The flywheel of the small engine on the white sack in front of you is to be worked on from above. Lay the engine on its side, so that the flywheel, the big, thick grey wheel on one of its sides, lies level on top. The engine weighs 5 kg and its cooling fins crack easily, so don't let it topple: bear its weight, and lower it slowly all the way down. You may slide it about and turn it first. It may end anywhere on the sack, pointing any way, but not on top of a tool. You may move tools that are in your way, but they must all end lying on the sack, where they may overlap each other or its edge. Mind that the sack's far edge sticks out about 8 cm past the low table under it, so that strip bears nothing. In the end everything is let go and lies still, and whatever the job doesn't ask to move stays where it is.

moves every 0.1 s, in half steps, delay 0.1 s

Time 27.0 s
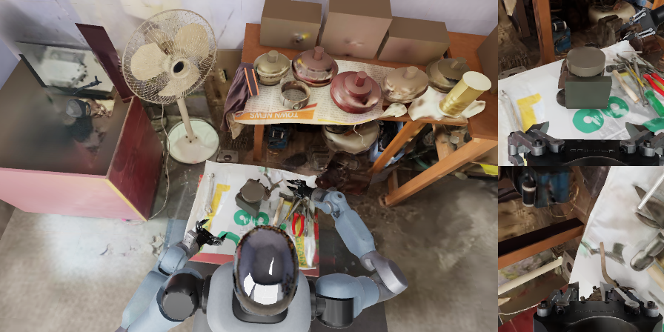C559 R558824419442557558516578439030e630770291 L475813359548561563580500440103e402758229

R511474496
R509502500
R510502502
R510502502
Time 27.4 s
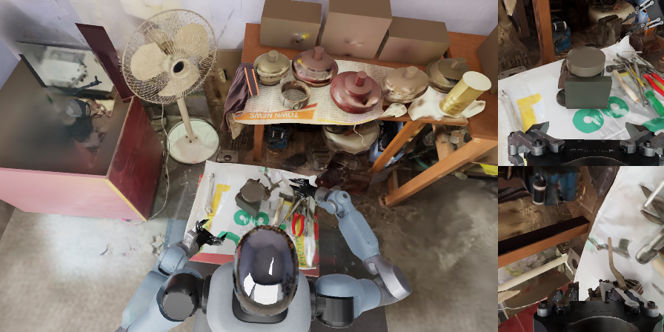C559 R558821418442557559515578440030e631770288 L475813359548561563580500440103e402758229

R510502502
R509500504
R505500502
R504500502
hold
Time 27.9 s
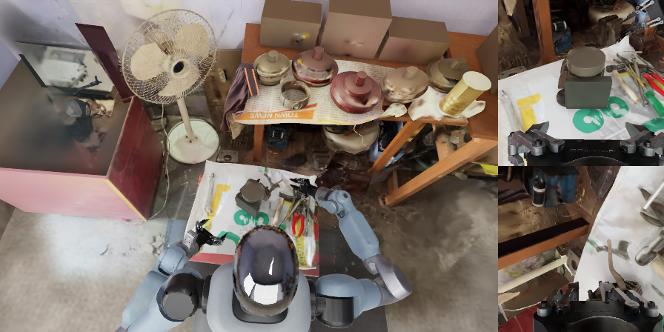C559 R559821419443557559516578439030e631770288 L475813359548561563580500440103e402758229

hold
hold
hold
hold
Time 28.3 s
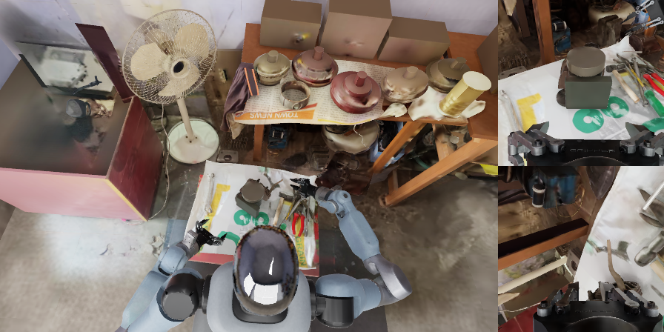C559 R559821419443557559516578439030e631770288 L475813359548561563580500440103e402758229

hold
hold
hold
hold
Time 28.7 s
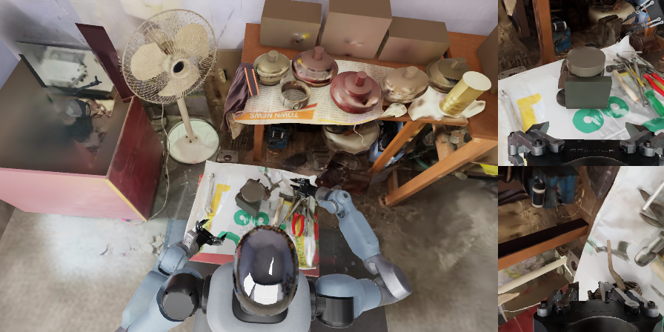C559 R559821419443557559516578439030e631770288 L475813359548561563580500440103e402758229

hold
hold
hold
hold
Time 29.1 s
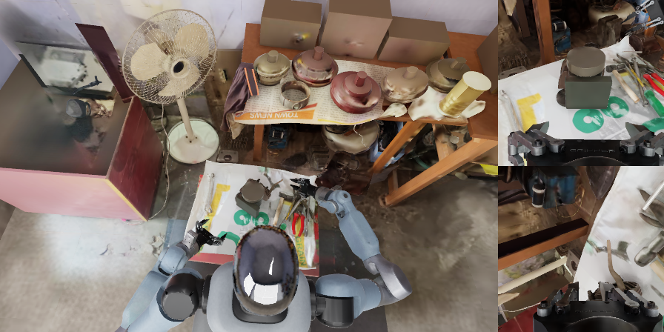C559 R559821419443557559516578439030e631770288 L475813359548561563580500440103e402758229

done
